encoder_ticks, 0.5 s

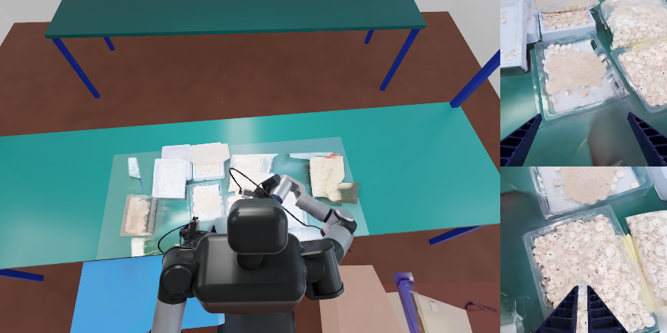R joints -44 -38 46 -103 -61 68 -114, 354 -1 90, 9 54 -83, 99 -16 0, 13. L joints 49 18 -11 -142 11 27 93, 250 225 110, 82 -12 -56, -15 -99 -1, 103. Camera -128 -11 1390, 47 0 -88, -2 -100 -1
1546,1621,2566,876,1349,2825,752,13,2609,2256,1924,436,2168,2357,3103,103

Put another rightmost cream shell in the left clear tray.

1526,1830,2630,1042,1423,2692,727,10,2609,2256,1924,436,2168,2357,3103,103
